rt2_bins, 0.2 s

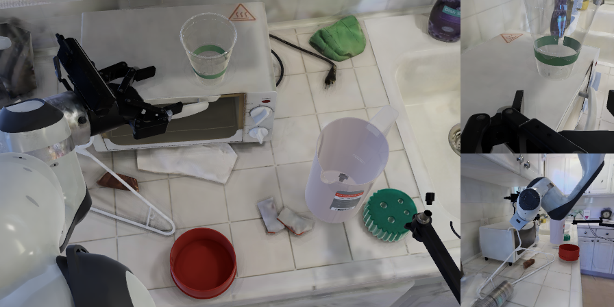R 705 -29 231, 43 -85 -31, -89 -46 1, 87. Camera 129 -67 1076, 46 -6 -89, -12 -99 0

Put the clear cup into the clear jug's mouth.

0 128 128 128 128 128 128 1
